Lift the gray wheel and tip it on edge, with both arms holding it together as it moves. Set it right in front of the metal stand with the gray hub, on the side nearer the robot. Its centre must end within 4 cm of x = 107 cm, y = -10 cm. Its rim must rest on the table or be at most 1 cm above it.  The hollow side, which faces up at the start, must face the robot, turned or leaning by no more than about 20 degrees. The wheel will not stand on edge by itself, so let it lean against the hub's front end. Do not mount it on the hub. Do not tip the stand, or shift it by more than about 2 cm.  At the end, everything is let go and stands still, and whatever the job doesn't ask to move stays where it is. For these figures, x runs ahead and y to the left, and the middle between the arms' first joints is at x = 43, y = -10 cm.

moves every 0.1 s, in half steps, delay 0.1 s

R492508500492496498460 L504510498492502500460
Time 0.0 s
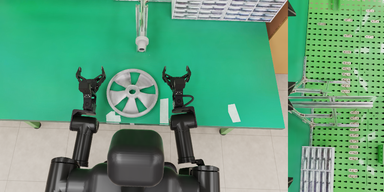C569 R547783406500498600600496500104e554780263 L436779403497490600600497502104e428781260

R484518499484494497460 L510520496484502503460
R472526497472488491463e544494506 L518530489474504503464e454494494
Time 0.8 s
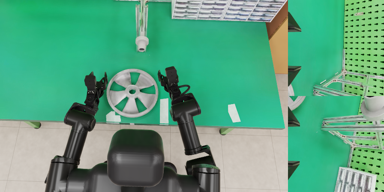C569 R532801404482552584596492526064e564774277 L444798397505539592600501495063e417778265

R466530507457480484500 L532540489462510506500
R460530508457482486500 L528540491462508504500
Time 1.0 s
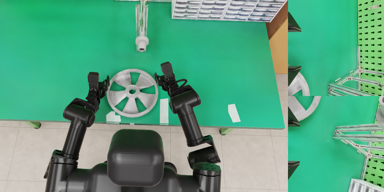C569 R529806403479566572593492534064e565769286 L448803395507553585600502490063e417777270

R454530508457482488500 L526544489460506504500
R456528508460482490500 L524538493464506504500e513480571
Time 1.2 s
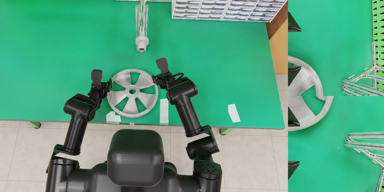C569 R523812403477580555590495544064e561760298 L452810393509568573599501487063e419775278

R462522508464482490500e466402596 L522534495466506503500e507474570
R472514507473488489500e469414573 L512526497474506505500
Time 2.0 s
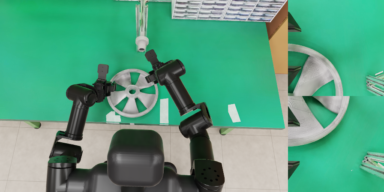C569 R518816403478590537586500551064e555745311 L455816392510580560599500483063e421771288

hold
R504512494500500500493 L498512494500500502493
R506522490500500500493 L495522486500500502493
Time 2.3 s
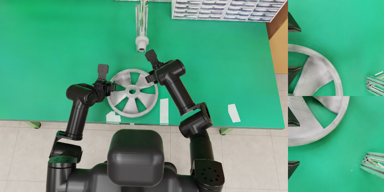C569 R517817403478590537586499552062e555746311 L455816392510579560599501483061e421772288

R507528486498500500495 L495528482498500500495
R506524490498500500486 L497524486498500500485
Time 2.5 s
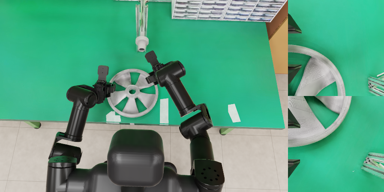C569 R518820402478590537586500552055e555747310 L454819390509580560599501483055e420772286

R504520494500500500487 L500520492500500500486e474496495
R504520494500500498491e512500499 L502520494500500500491e472494497
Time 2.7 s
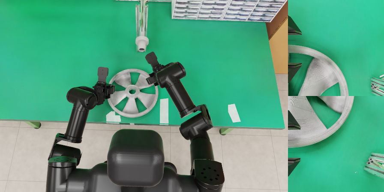C569 R517821401477590537586501552046e556748310 L454821389510579560599500484045e417772285

R506520494e514496501 L492520494
R514510499 L500510496
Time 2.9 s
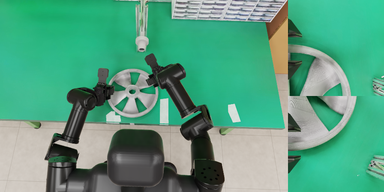C569 R517823401478591536586500552044e557748310 L454822389509580560599501484044e416771285

R510508502500500498489 L500512496500500500488
R504512502500500500489 L500516498500500498488
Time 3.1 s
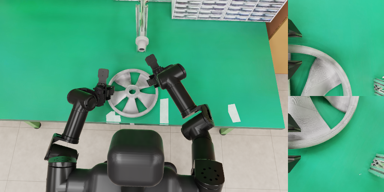C569 R518824401478591536586500552041e557747310 L454823389509579560599501484040e416772285

R502510500500500500460 L500512496498502500460
R498504500500500500465 L500506496498500500466
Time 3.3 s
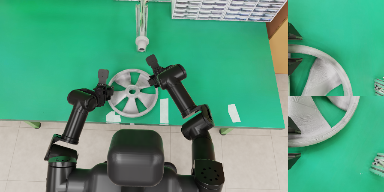C569 R519825401478590537586500552022e557747310 L454824389509580560599501484021e416772285

R498502498500500500479 L502500500500500500479
R500502500500500500485 L500500500500500500484
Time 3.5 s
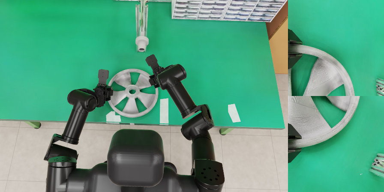C569 R518825401478590537586500552016e557747310 L454824389509580560599501484016e416772285

R500502500500500500485 L500500500500500500484
R500502500500500500485 L500500500500500500484
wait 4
R504474492508502502490 L504472498508502502490
R509446484516504501490 L506442496516504503490
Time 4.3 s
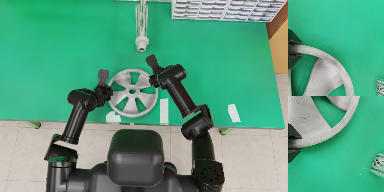C569 R518823400479590539586498551016e559749308 L454823389509579561599502483016e415772284

R517426475526508507490 L514418493528508503490
R519420467534510508490 L516410491536512504490
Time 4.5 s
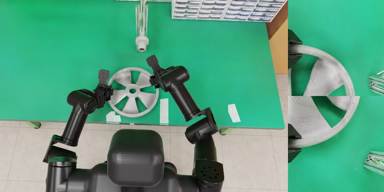C569 R519814399479585548587495549016e565755303 L455814389509573568598505482016e413772281

R524424461538510510490 L522412489540514506490
R526430461540512510490e564554403 L524416489540514508490
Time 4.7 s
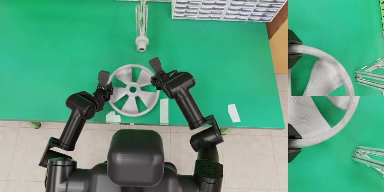C569 R522803395478574564590490542017e572763291 L457802388511559580597512478016e408772275

R529438467542512508490e560542405 L526422493540514508490
R529442473542512506490 L526426499542514508490
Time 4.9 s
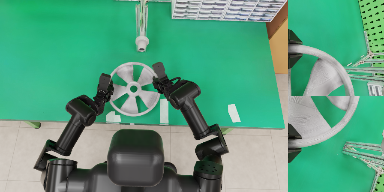C569 R524797393478565573592488538017e576766284 L458796388512549586596517477016e404772273

R527454477540512508490 L526434505542514508490
R527462483540512508490 L526440507540514508490
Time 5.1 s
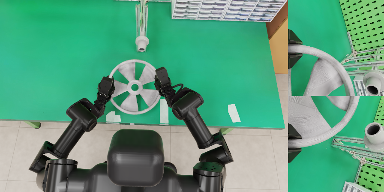C569 R527790391481548586594485530016e581770274 L461786390516531594593526476016e400770271

R526470489540512508490 L527448513540514508490
R526476495540512506490 L525452519540514508490
